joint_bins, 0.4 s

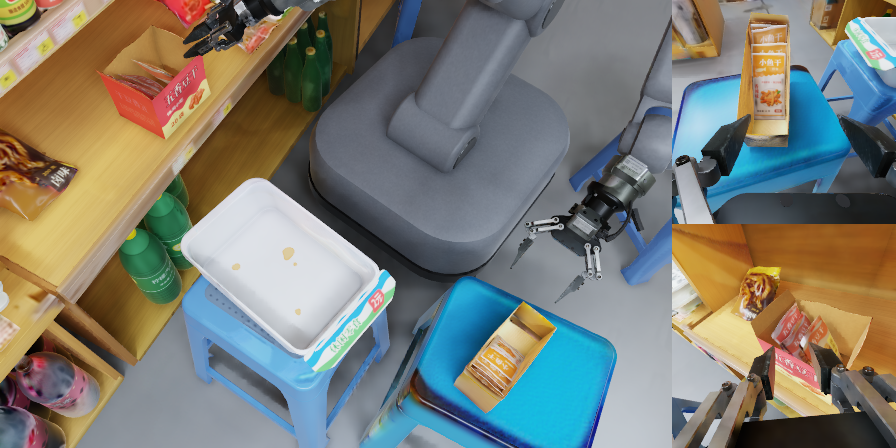R joints -98 76 15 116 29 3 58, 314 -339 189, 67 -55 -50, -65 -75 -6, 37. L joints 109 -68 -43 -89 -22 -17 16, 249 402 81, 86 -6 -50, -7 -100 -1, 88. Camera 762 372 960, -38 -30 -88, -64 77 2

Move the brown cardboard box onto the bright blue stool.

138 130 124 130 141 131 160 103 120 128 129 154 124 111 137 255
